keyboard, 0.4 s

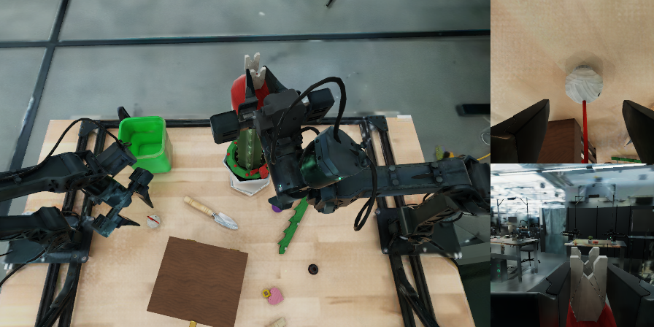R 25 371 319, -28 -16 95, 96 0 28, 24. L -265 784 195, 45 85 -26, 49 0 87, 52. Camera 843, 1 91 41, 100 -1 0

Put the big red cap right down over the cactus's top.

R> f32 x13
